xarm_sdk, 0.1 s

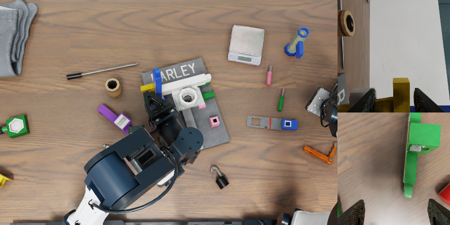R 334 -391 87, 46 -26 -85, -52 -86 -2, 58. L 335 90 130, 83 56 0, 2 -2 100, 35. Camera 22 38 925, 33 0 -95, 0 -100 0
right.set_servo_cartesian([333.5, -391.0, 86.6, -178.9, -32.1, -31.7])
right.set_gripper_position(546)
left.set_servo_cartesian([334.7, 90.4, 130.5, 90.2, -1.5, 124.1])
left.set_gripper_position(328)

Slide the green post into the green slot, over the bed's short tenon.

right.set_servo_cartesian([329.9, -405.2, 75.3, -180.2, -32.4, -36.5])
right.set_gripper_position(540)
left.set_servo_cartesian([334.6, 90.5, 130.4, 90.2, -1.5, 124.1])
left.set_gripper_position(340)
